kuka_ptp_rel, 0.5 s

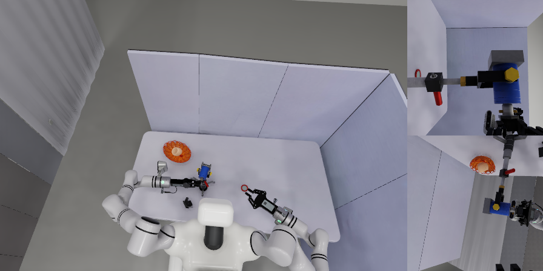R joints -36 85 -95 -105 -33 -69 239, 224 -158 333, 56 83 -1, -82 54 -19, 14. L joints -24 -89 124 46 25 90 -145, 279 72 240, 1 -100 -1, -2 -1 100, 23. Camera -119 42 1399, 50 1 -86, 6 -100 2

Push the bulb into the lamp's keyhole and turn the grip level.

R: GRIP(13.9)
L: PTP_REL {A1 -2.31, A2 -1.10, A3 -0.16, A4 -3.55, A5 -0.15, A6 1.07, A7 0.09}
L: GRIP(11.1)
